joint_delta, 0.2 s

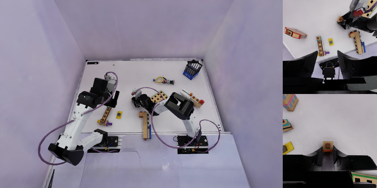R joints 54 121 54 45 8 4, 322 102 19, 65 66 -37, 71 -71 -2, 31. L joints -20 58 68 -66 0 0, 204 234 220, 53 -19 -83, -34 -94 0, 70. Camera -178 27 953, 51 1 -86, 0 -100 -2

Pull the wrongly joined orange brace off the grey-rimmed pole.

R503511499506507491469 L500500500500500500501
